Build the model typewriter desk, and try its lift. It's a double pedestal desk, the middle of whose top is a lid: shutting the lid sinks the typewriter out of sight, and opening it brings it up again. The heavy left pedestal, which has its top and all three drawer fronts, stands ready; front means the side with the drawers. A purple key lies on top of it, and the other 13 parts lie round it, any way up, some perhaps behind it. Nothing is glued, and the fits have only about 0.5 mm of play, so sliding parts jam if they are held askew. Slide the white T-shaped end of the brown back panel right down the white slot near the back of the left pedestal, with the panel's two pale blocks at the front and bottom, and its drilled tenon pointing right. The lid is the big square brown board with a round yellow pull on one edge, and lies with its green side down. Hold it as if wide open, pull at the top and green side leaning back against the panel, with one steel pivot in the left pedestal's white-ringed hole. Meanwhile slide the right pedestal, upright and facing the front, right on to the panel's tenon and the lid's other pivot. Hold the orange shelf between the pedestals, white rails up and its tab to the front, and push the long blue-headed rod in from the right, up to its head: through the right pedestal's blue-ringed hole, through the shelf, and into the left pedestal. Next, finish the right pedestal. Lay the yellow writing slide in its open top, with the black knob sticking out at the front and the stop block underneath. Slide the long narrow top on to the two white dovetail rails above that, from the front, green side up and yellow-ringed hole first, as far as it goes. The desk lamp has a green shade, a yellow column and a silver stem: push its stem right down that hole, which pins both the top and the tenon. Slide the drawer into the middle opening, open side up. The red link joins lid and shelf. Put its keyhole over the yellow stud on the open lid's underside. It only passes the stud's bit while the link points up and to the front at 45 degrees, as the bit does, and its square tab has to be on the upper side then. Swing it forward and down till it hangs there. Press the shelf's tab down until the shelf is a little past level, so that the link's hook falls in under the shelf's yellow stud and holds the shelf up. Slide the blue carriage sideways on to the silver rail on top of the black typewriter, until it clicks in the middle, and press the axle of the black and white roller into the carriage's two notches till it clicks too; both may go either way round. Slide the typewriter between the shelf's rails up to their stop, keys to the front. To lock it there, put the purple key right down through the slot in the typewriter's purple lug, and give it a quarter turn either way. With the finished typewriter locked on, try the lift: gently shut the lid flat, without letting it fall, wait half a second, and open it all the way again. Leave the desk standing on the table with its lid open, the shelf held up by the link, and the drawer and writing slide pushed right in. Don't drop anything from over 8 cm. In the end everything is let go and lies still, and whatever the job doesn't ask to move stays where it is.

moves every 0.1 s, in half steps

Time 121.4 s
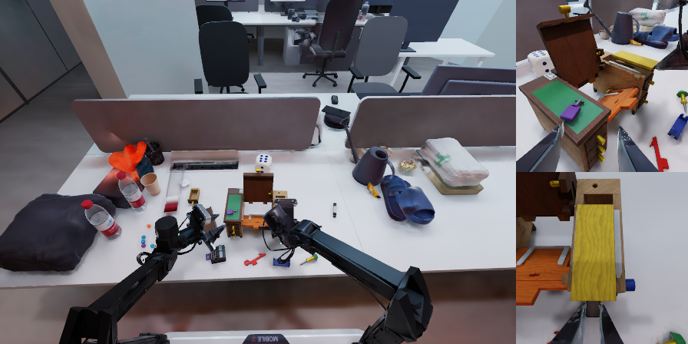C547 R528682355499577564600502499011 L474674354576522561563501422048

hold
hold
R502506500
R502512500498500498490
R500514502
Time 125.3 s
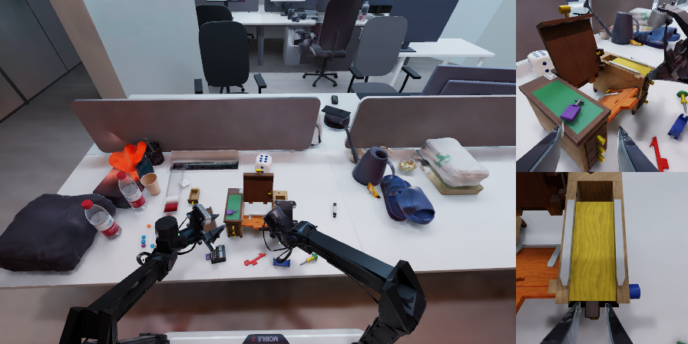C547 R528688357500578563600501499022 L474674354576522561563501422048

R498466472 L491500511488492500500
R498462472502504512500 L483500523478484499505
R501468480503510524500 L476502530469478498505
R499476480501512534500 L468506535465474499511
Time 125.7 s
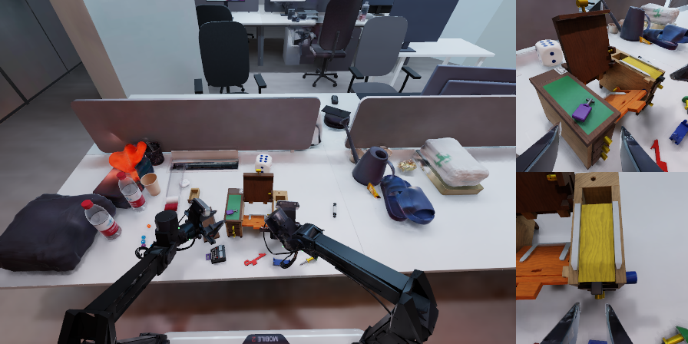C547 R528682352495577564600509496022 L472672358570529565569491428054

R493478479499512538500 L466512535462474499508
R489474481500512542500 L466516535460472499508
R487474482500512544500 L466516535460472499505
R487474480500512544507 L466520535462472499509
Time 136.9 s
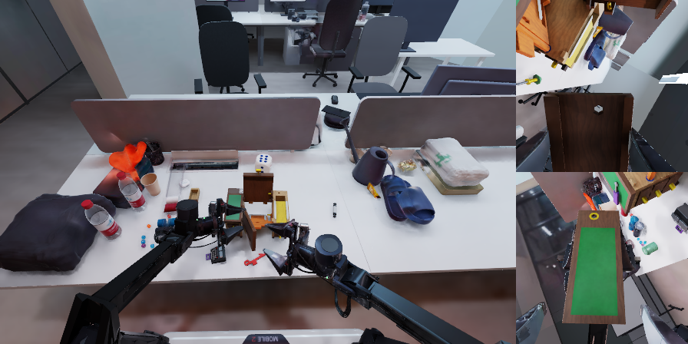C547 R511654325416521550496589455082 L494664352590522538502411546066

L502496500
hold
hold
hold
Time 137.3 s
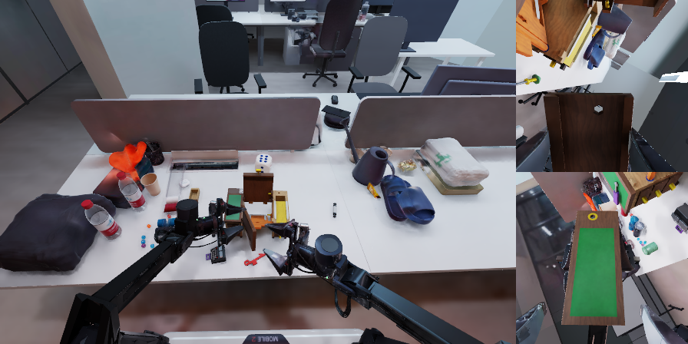C547 R511654325416521550496589455082 L494664352590521538502411545066

hold
R487502508
R472506516
R466506519500498502500
R472502518
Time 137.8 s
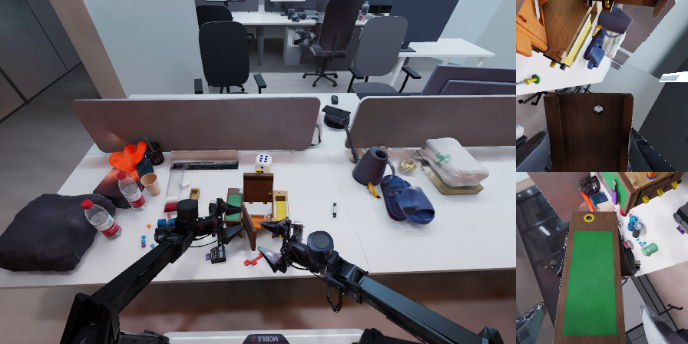C547 R506656328416522549496589454082 L494664352590521538503411545066

R478498515
R481498511
R483500508
R485500506
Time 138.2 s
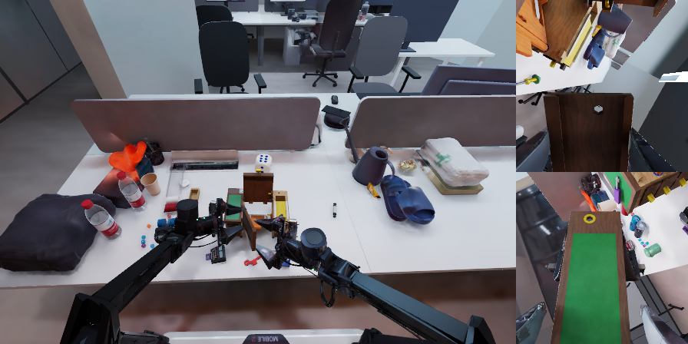C547 R503656330415521549496589455082 L494664352590521538503411545066

R487500508
R487500510
R487502510
R493500505
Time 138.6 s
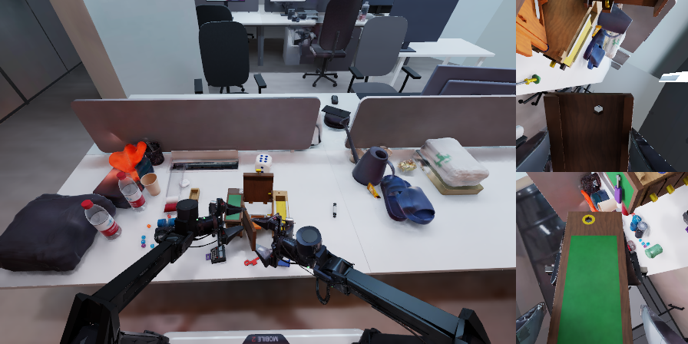C547 R500657331415521549496589455082 L494664352590521538503411545066

hold
hold
hold
hold
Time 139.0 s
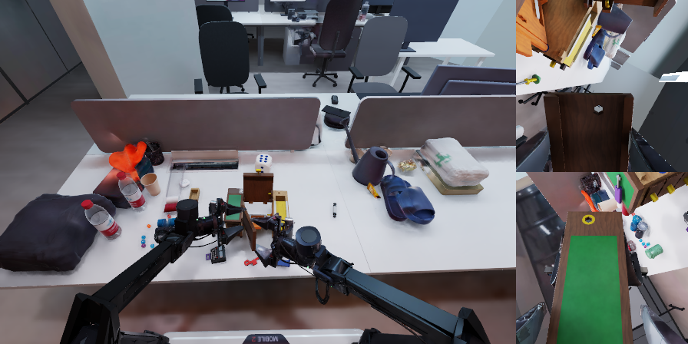C547 R500657332415521549496589455082 L494664352590521538503411545066

R500498500500502500469
R500498500500500500469
R500498500500500500481
R500500500500500500486
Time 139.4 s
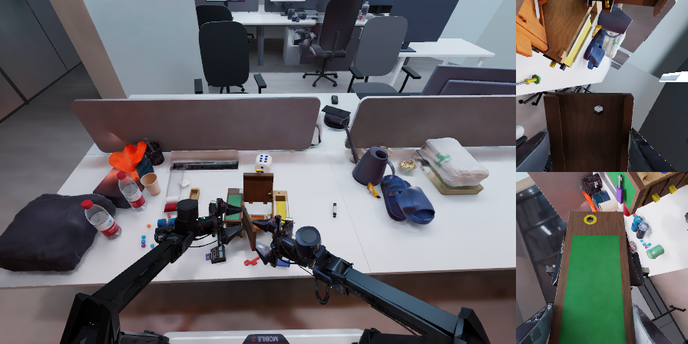C547 R500657332415521549495589455066 L494664352590521537503411545066

R500500500500500500486
R500500500500500500486
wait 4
L500500500500500500518
L500500500500500500518
L500500500500500500514
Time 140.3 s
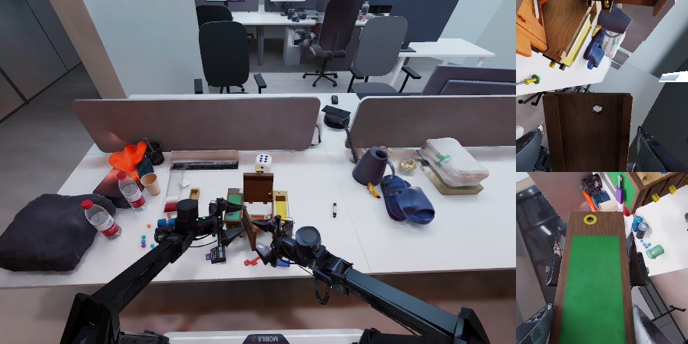C547 R500657332415521549495589455066 L494664352590521538502411545082

hold
hold
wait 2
R513504506 L481496493
R526508511 L462492485
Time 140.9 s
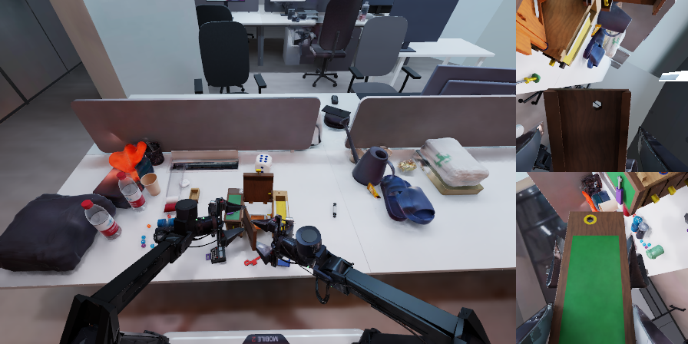C547 R501657332416521549495589454066 L492663351590521537502410545083

R530504510503502492490 L455492480506500503500
R525496505508506485490 L459498479511502507500
R529498502510508472490 L472504486520502511500
R535502503513510466490 L481506493530502514500
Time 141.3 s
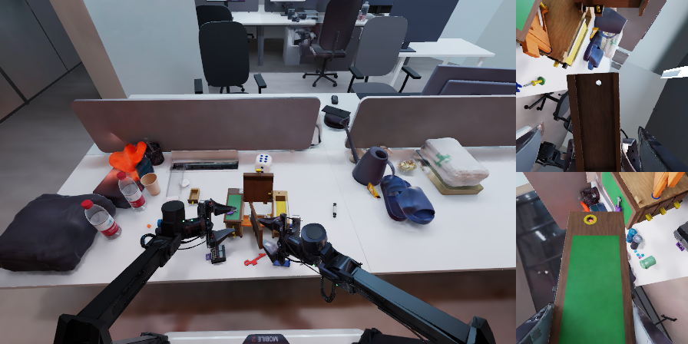C547 R506657334420528553503591458066 L485661349590521539506407536083

R536514499513510460490 L485510496535502517500
R536522495512508456490 L484508500539502519500
R534528495512506454490 L482508504541500521500
R534528495514504456490 L483510506541500521500
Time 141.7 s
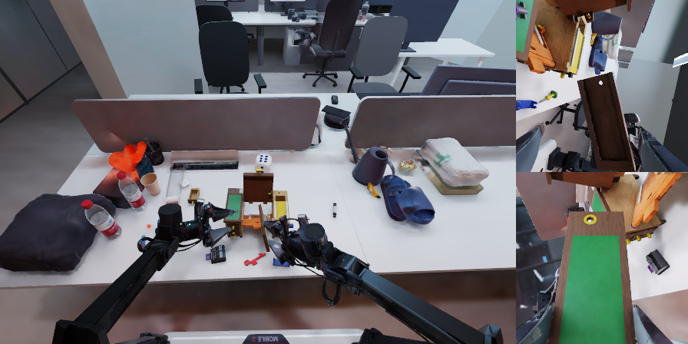C547 R512660332431543558525590464066 L483662348588521542516402514083

R531530494514504456490 L485512506541500523500
R531530494514502456490 L485512508541500523500
R530528496512500456490 L485512508541500523500
R530530496512498454490 L485512508541500523500
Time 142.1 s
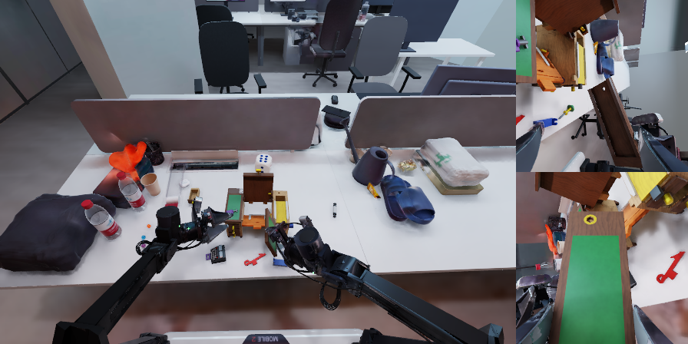C547 R516664331442553562545584470066 L481663349587521545527404493083

R526530496512496454490 L487512508539502523500
R526534496512496454490 L487512510539502523500
R526532496512496454490 L487514510540502525500
R526532496512496454490 L485516510540500525500
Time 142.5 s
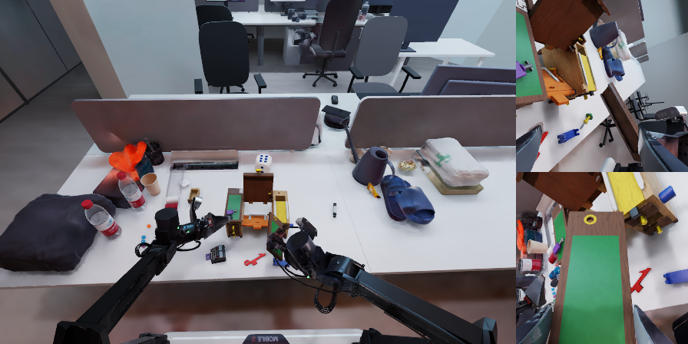C547 R520669330457563564569569478066 L480665350585521549540414468083

R526530498512494454490 L485516510540500525500
R526530500512494454490 L487516510538500525500
R524530501514492454490 L489514510538502525500
R522530501514492454490 L487516512538502525500
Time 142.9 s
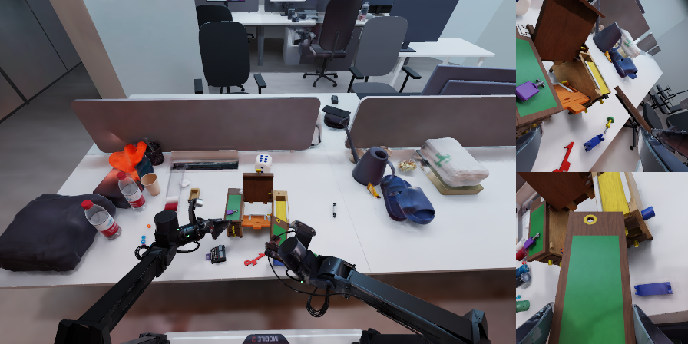C547 R523674329470568567586550487066 L478667351583521552550430449083

R523530503512492454490 L487516512538502525500
R525532505512494454490 L487516510538500525500
R523530507512494454490 L487516510538500527500
R521528507510494454490 L487516510536500525500
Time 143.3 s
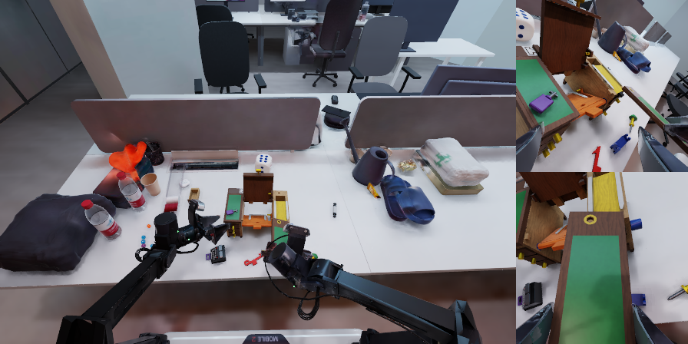C547 R526679330484570570596527494066 L477669352581521555558452434083

R519520505508496467490 L491512509525500519500
R517514508506498473490 L493512507523500517500
R516512510508498473490 L491512507525500519500
R513512508507498475490 L491512507523500517500
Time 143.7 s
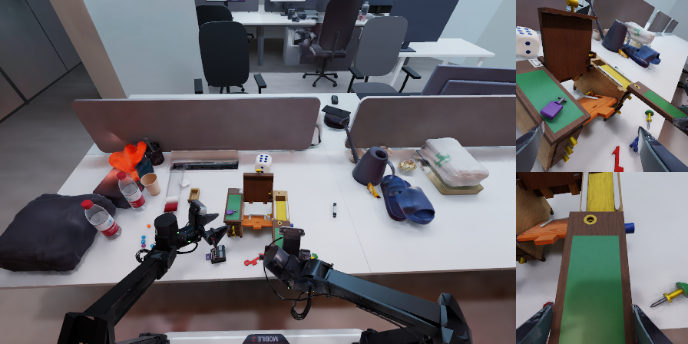C547 R527682331493570571599512498066 L476670352579521557561468427083

R511508509507498477490 L491512509525500521500
R512506511507500479490 L491514509530502524500
R511504507504500483490 L489516510532502526500
R511500505503502490490 L491514507530500524500
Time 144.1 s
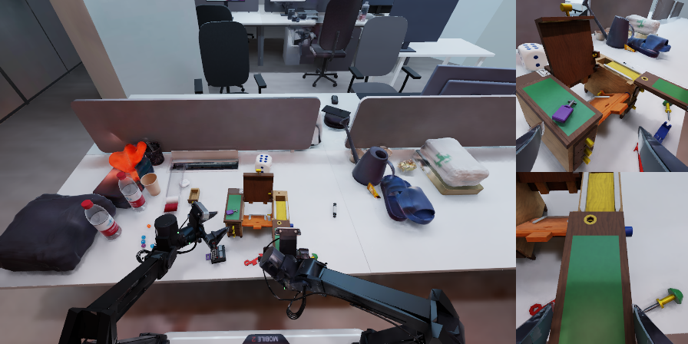C547 R527684332497569572600504500066 L475672353578522559562489422083

R510498503503502494490 L493510505523500519500
R510500503503502494490 L495508505516500514500
R510500503503502494490 L496508503509500509500
R510500503503502495490 L496508503
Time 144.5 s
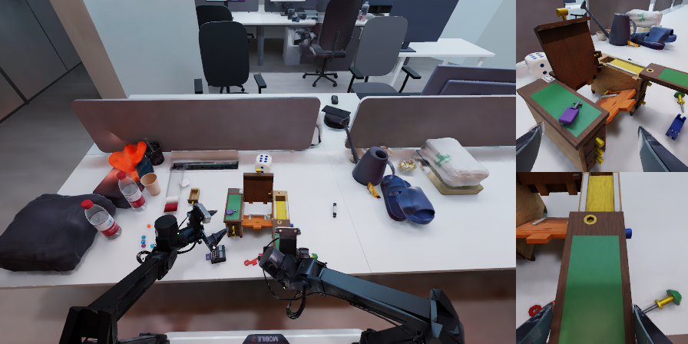C547 R528683332498568573600503500066 L475673354577521560561501421083

R508500501 L496506501
R506502499 L496506501
L496506501
L496504503
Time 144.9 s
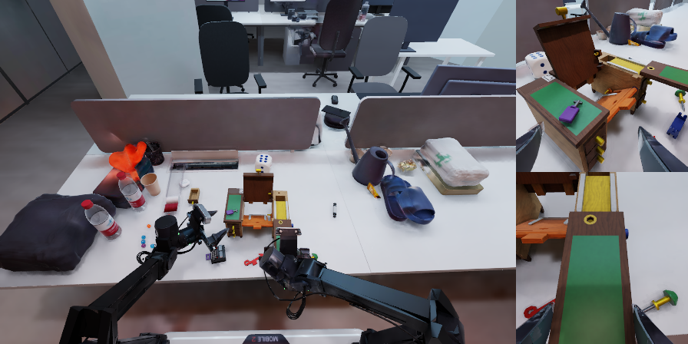C547 R528683332499568573600502499066 L475673354577522560561502421083

hold
hold
hold
hold
R500504502
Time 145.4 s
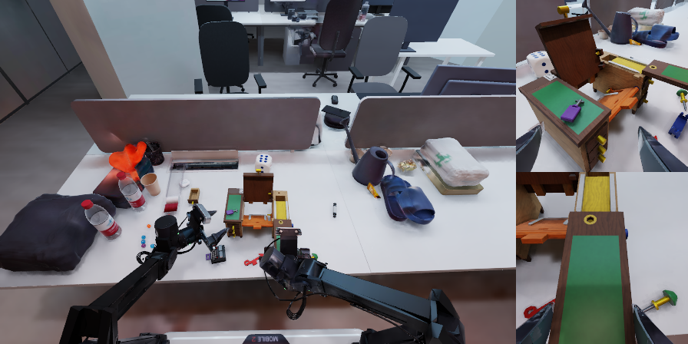C547 R529684332499568573600501499066 L474673354576522561562502421083

R501510506500500498490
R499512508
R499510506
R498506502
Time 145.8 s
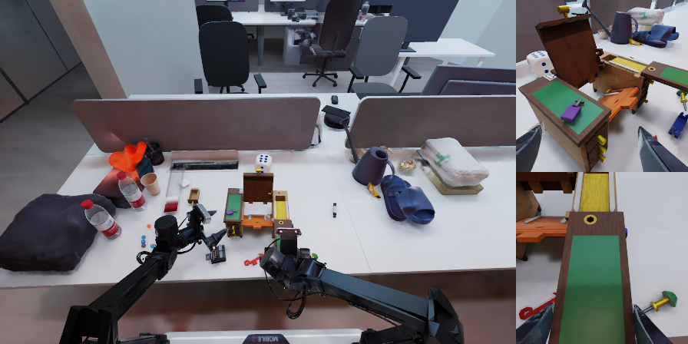C547 R529685333500568573600500500066 L474674354576522561562502421083

R498502502
R498502502
R498502502
R498502502
R498502502
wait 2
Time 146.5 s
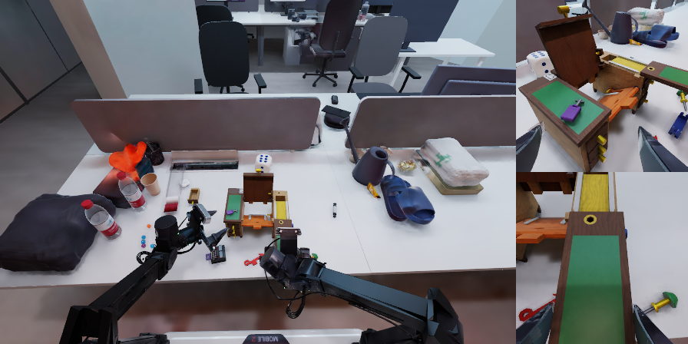C547 R529685333500568574600501499066 L474674354576522561562502421083

hold
hold
R498502498
hold
hold
hold
hold
hold
R498502498
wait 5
R499500504
R499500508
R500502512
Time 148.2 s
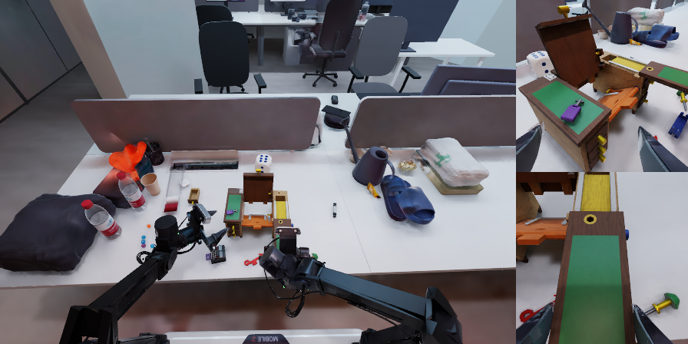C547 R528685334500568574600501499066 L474674354576522561562502421083

R502500514
R502500514
R502500514
R501500510
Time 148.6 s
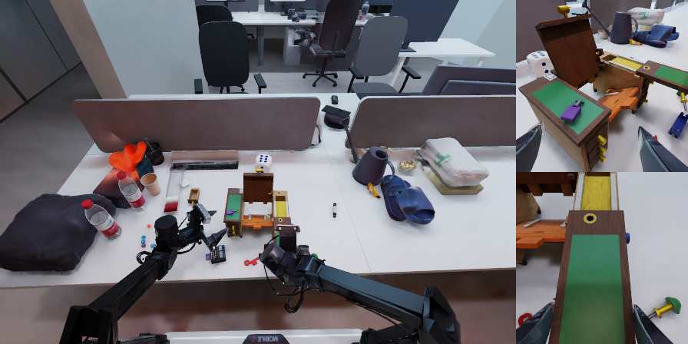C547 R528685336500568573600501500066 L474674354576522561562502421083

R501498508
R501498506
R501498504
R501498504
R501498504
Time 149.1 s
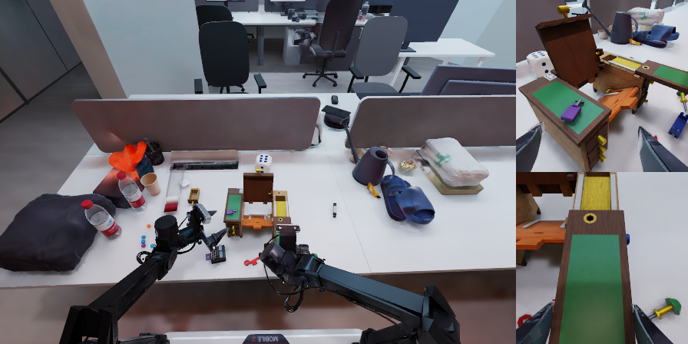C547 R528685336500568573600501500066 L474674354576522561562502421083

hold
hold
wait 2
R501496508498500500490
R502496514
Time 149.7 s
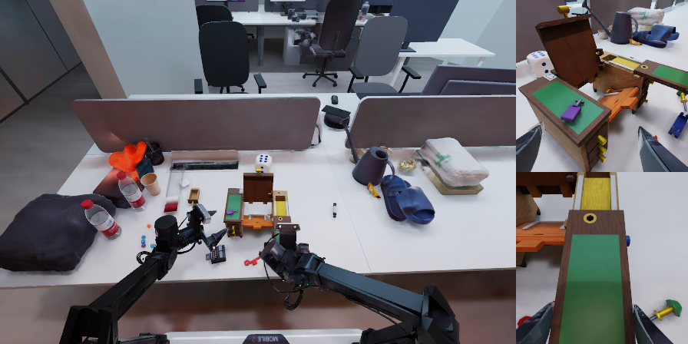C547 R528685337500568573600501500066 L474674354576522561562502421083

R502496518
R502494518498500498490
R501496524
R502496526
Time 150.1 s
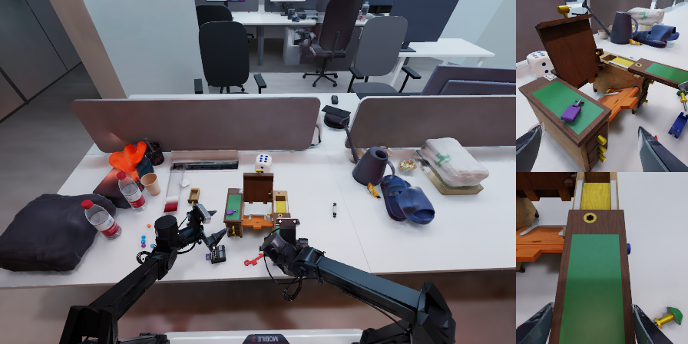C547 R529685341500570571600501500066 L474674354576522561562502421083

R502498528
R502498528
R500496530
R500496528
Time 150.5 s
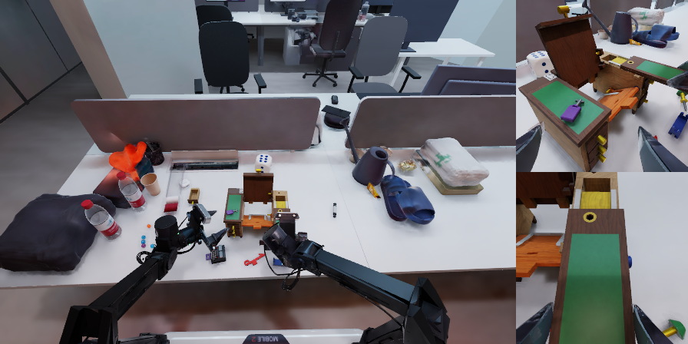C547 R529685347500570571600501500066 L474674354576522561562502421083

R500496518
R500496516
R500496518
R501496520
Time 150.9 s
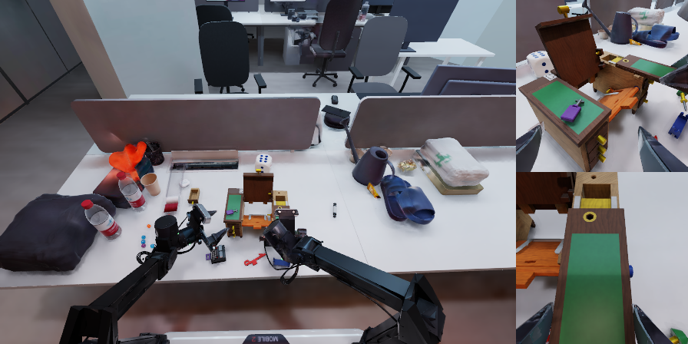C547 R529685350500570571600500500066 L474674354576522561562502421083

R502496512
R502496512504502499490
R500496514
R500496518
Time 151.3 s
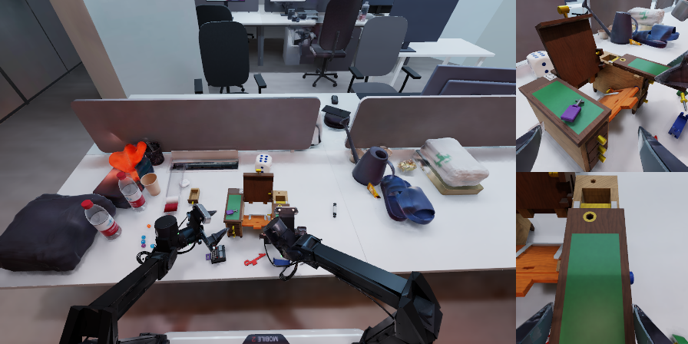C547 R529685352500570571600500499066 L474674354576522561562502421083

R502496514
R501496508
R501496504
R500496502
R500496502
R500496502
R500496502
R500496502
R500496502
R500496502
R500496502
R500496502
R500496502
hold
R500500500
R500502500
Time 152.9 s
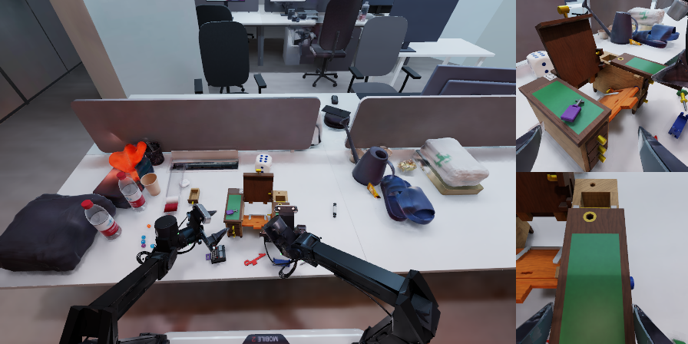C547 R529685353500570572600500499066 L474674354576522561562502421083

R500502500500500500514
R500502500500500500508
R500502498498500500506
R501506496
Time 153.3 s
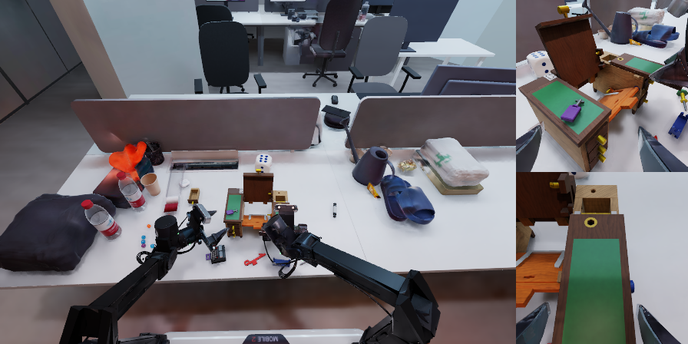C547 R529684354500568573600501499074 L474674354576522561562502421083

R501508494
R503510494
R501494480
R499478466
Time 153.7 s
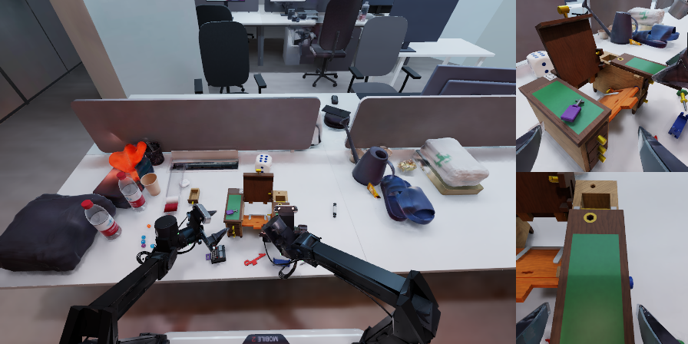C547 R529685353501570572600499499074 L474674354576522561562502421083

R501468460492496501500
R503466465486496502500
R503476465474492504500
R501486464466488505500
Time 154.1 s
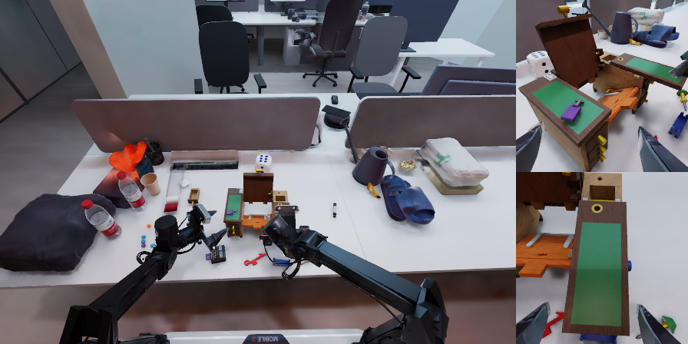C547 R528679346498575566600500503074 L474674354576522561562502421083

R503492461460488505484
R502496459458488506485
R500508458456488506473
R500520458457490508480
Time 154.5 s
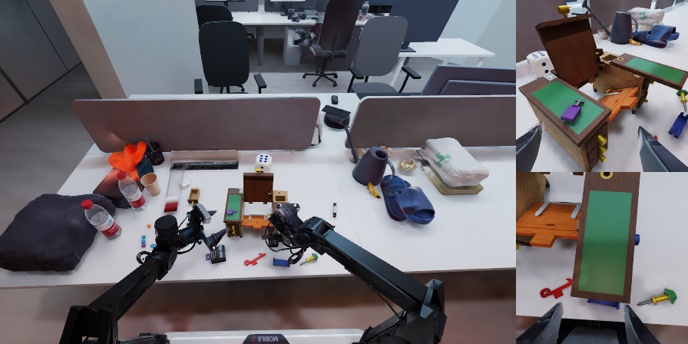C547 R528677341490588546599507509052 L474674354576522561562502421083

R501526462457492510461
R499526466457496510471
R499518478471498508483
R500518482473500508485
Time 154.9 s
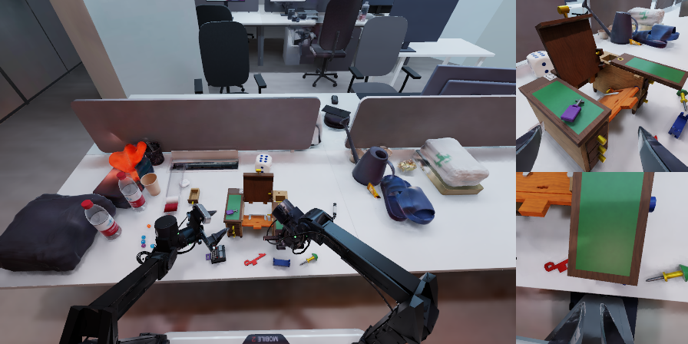C547 R528681335483596523598515508008 L474674354576522561562502421083

R500518488475500509486
R500522488473500510500
R499512490483500506500
R497508496483502506500
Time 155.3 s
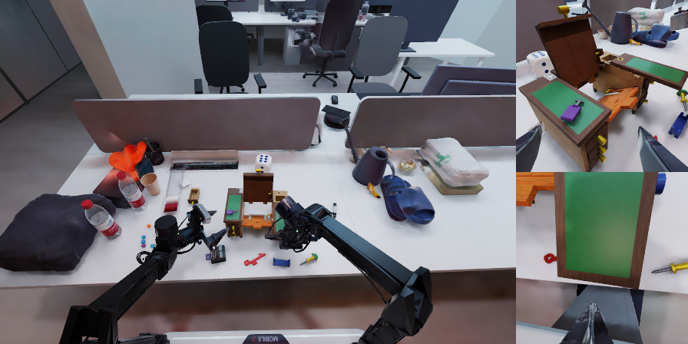C547 R529684335480597512598520505000 L474674354576522561562502421083

R498508500481504509500
R498512502477504509500
R498508502481504509500
R498502500483504508500
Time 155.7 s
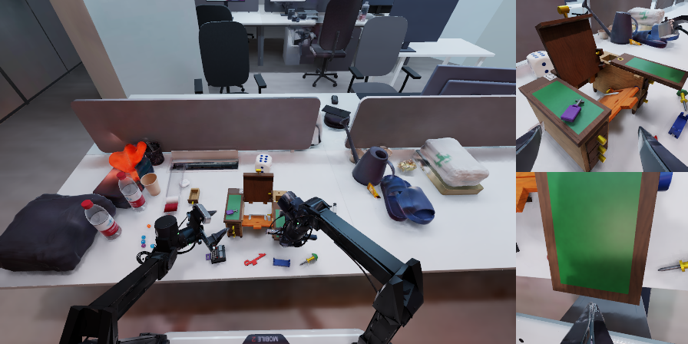C547 R528686336475597502597525499000 L474674354576522561562502421083

R500500498489502506500
R499500496492500503500
R499500494
R499498494
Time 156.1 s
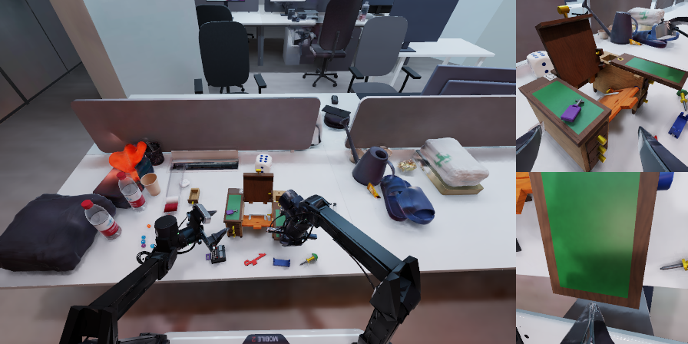C547 R528686337474597499597526498000 L474674354576522561562502421083

R499498494
R499498494
hold
hold
